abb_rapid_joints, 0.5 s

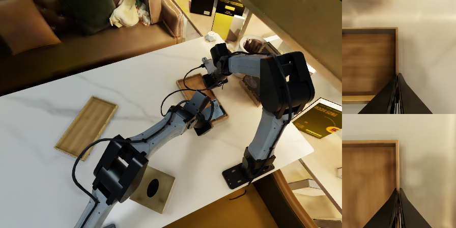R joints -8 109 68 -29 -3 -7, 411 -359 22, 35 1 -94, -1 -100 -1, 5. L joints -63 141 114 -28 17 21, 229 -254 25, -1 -62 -79, -100 1 1, 5. Camera -10 19 710, 44 -19 -88, -39 -92 0
T_ROB_R: MoveAbsJ [-8.1,109.1,67.9,-28.7,-3.4,-7.2], vmax, fine, tool0;
T_ROB_R: g_MoveTo 4.9;
T_ROB_L: MoveAbsJ [-63.2,141.4,114.3,-28.2,16.9,21.4], vmax, fine, tool0;
T_ROB_L: g_MoveTo 5.0;

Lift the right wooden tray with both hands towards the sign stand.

T_ROB_R: MoveAbsJ [-7.8,109.1,68.2,-28.3,-2.8,-7.2], vmax, fine, tool0;
T_ROB_R: g_MoveTo 43.7;
T_ROB_L: MoveAbsJ [-63.1,142.1,114.1,-26.4,16.6,21.2], vmax, fine, tool0;
T_ROB_L: g_MoveTo 36.4;
